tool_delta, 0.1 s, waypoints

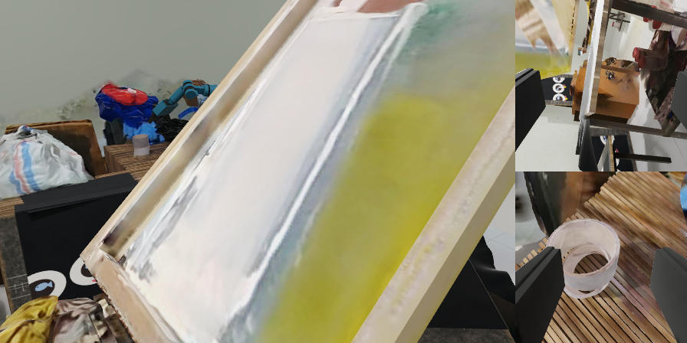R -587 602 2485, -72 69 12, 29 14 95, 46. L 639 661 1492, -73 7 -68, -8 98 19, 71. Camera 1394, 0 34 94, 100 0 0

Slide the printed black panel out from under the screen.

R499497501501500500501 L441488539504534524501
